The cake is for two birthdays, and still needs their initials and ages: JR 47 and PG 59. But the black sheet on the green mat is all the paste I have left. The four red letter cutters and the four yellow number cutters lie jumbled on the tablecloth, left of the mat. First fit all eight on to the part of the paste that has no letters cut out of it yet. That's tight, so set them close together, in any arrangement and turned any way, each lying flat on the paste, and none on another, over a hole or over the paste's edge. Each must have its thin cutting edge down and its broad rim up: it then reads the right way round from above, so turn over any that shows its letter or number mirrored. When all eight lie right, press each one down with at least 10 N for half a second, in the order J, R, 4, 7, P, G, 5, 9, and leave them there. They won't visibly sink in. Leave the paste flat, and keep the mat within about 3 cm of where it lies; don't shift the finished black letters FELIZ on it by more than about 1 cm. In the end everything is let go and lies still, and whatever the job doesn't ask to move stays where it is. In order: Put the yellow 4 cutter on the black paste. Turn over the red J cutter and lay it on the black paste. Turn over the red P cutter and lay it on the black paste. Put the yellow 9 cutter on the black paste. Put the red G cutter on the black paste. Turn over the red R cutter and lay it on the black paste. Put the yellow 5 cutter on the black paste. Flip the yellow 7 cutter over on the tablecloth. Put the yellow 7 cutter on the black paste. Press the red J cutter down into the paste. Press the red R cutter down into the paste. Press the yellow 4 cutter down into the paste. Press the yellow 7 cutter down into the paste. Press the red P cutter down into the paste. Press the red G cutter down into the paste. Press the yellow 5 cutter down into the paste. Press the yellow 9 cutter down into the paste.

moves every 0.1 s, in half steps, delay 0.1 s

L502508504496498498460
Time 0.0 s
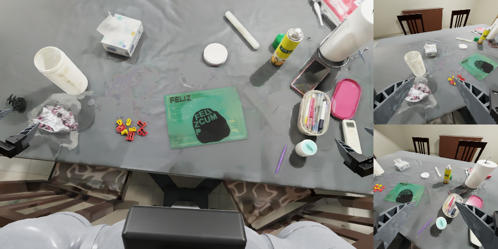C573 R601634285474559577595500532082e588605165 L400634295530560574592502461083e404590174

L507516508494494494460
L520548525479482484464
L533576538466474475483
L558604550453466470494
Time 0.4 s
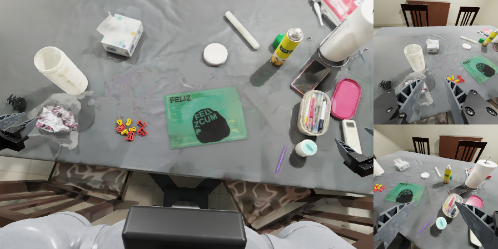C573 R601634285474559577595500532082e588605165 L402644299527568568596487475035e399592180

L569626557443456470500
L588640553434454481500e405496672
L598658548423448492500e406468734
L607670532412446505500e428464785
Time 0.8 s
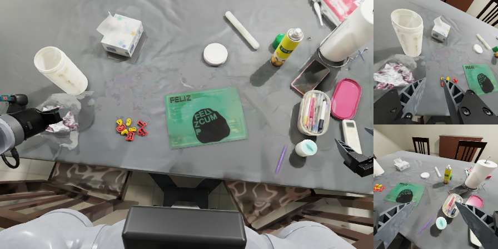C573 R601634285474559577595500532082e588605165 L413663311521582553594469511034e387595206

L613678513405448514500e469472821
L612666499409456519500e519488815
L604642496421464518500e564506778
L563582505455482516500e562510670
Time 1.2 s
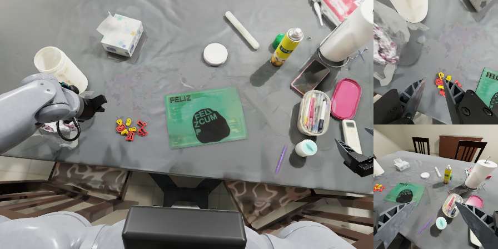C573 R601634285474559577595500532082e588605165 L431692313504600505584494553034e383591247

L527536512483496509500
L506514502492496503500
L502504502
L498500502
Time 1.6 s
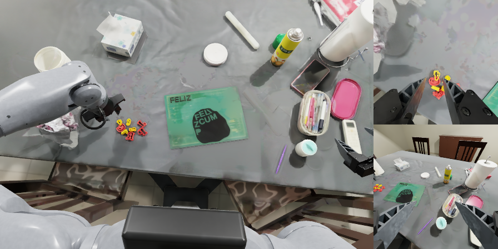C573 R601634285474559577595500532082e588605165 L434696314500600497583501555034e390593264

hold
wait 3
L504510500500500500491
L506520500500500498491
L508534501502500498495
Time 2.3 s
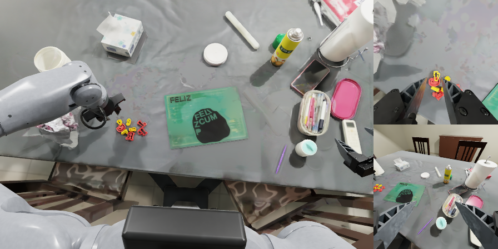C573 R601634285474559577595500532082e588605165 L435698315501600497583501556026e390593265

L506544502
L504538498500498500500
L502526498e502522502
L500518498e500520496
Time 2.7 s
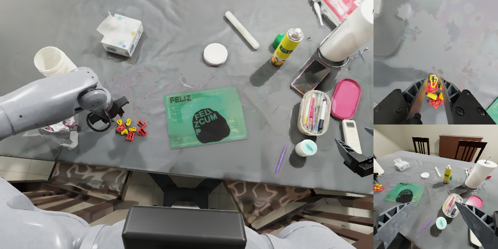C573 R601634285474559577595500532082e588605165 L436705315501600498583500556026e392596267

L500514498
L498508500
hold
hold
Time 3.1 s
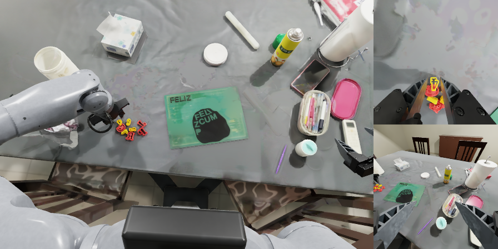C573 R601634285474559577595500532082e588605165 L436707315501600498583500557026e392598267

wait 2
L500500500500500500494
L500500500500500500494
L500500500500500500488
L500500500500500500489
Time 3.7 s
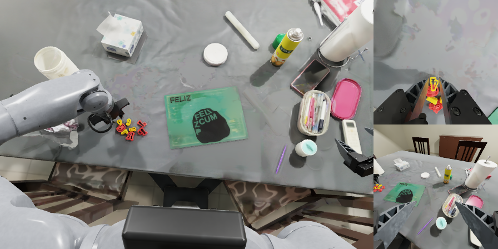C573 R601634285474559577595500532082e588605165 L436707315501600498583500556017e392598267

L500500500500500500491
L500500500500500500491
L500500500500500500494
L500500500500500500504
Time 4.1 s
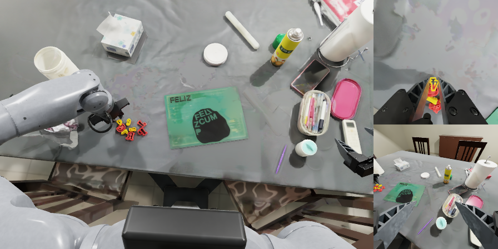C573 R601634285474559577595500532082e588605165 L436707315501600498583500556017e392598267

hold
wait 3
L500488500
L500474500
L512458501
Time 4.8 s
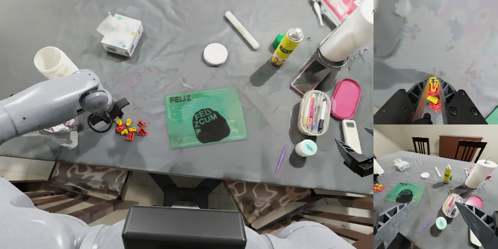C573 R601634285474559577595500532082e588605165 L436705314501600498583500556017e392597267

L524448502504500502500
L565464505510502505500
L598484502515504507500
L626494496515508507500e549532558
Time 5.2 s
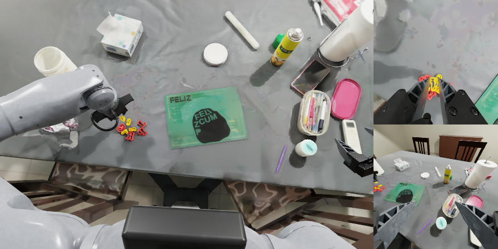C573 R601634285474559577595500532082e588605165 L447698316497600505582500557017e395597270

L632498496515506509500e565540567
L642500493515506509500
L642498495515508509500
L640496495517508509500
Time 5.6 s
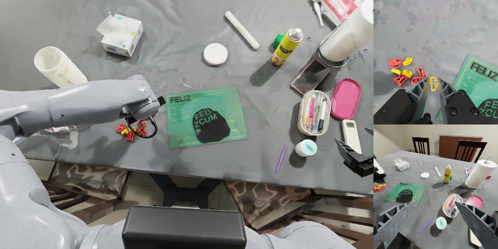C573 R601634285474559577595500532082e588605165 L474697316490598517584499554017e411603284

L638496497517506511500
L638498497517506511500
L636498499517506511500
L636498497517506511500e665486527
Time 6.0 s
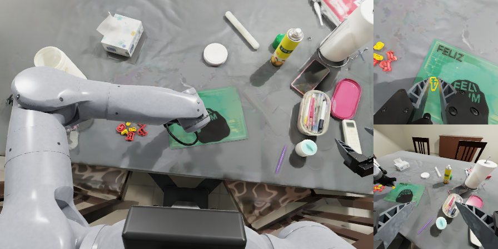C573 R601634285474559577595500532082e588605165 L501696317483594530585499552017e439606295

L636498497517506511500e671480511
L629492506519506513500
L623494502517504511500
L592506501513504507500
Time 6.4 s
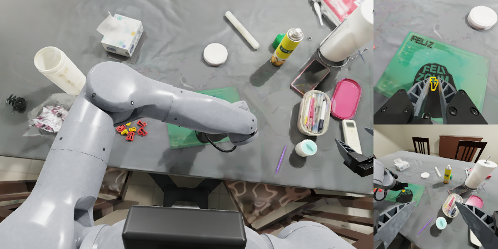C573 R601634285474559577595500532082e588605165 L527695317477588541587499550017e467605295

L560516497508502505500e578506470
L524524500e543508481
L508526501
L498518500
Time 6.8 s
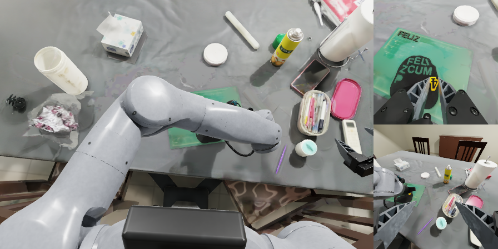C573 R601634285474559577595500532082e588605165 L535700317476586545587499549017e480607290

L498508498
hold
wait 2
L500510502
L502520500
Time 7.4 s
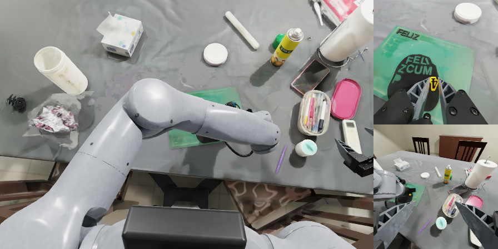C573 R601634285474559577595500532082e588605165 L535701317475586545587500549017e481609290

L502522498500500498500
L500520498
L498516500
L498512500
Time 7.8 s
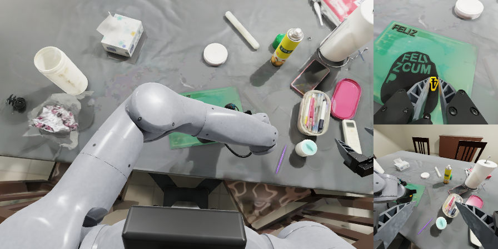C573 R601634285474559577595500532082e588605165 L535705317476586545587499549017e481611289

L500506500
hold
hold
hold
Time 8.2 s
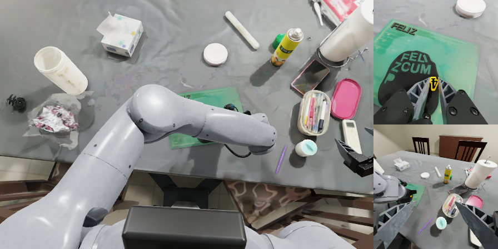C573 R601634285474559577595500532082e588605165 L535706317476586544587499549017e481612288

L500500500500500500514
L500500500500500500511
L500500500500500500507
hold
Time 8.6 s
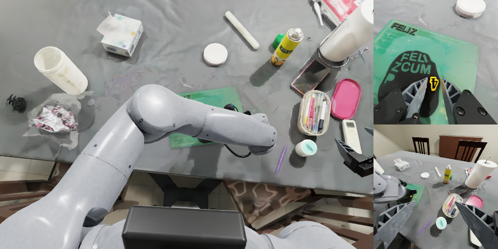C573 R601634285474559577595500532082e588605165 L535706317476586544587499549027e481611289

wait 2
L500486500
L500472500
L482460499498498498500
L466454501496496496500
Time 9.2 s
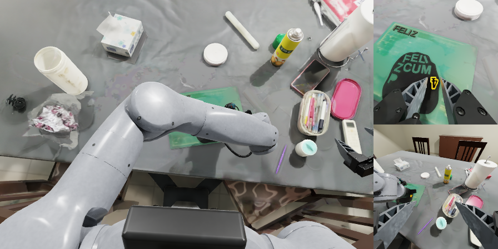C573 R601634285474559577595500532082e588605165 L534702316477587544587499549027e477609291

L422470502489490491500
L388488499485486487500
L361496499481484485500
L359494497479484484500
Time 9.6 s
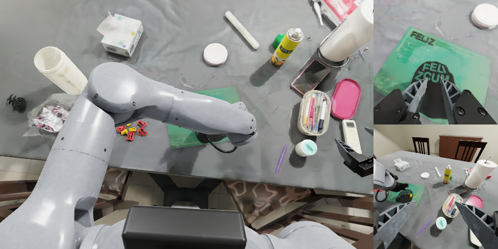C573 R601634285474559577595500532082e588605165 L515698316481592533583497556027e455604296

L356494499479482484500
L356494499479482486500
L355496497479482486500
L355494497481482483500e343508418
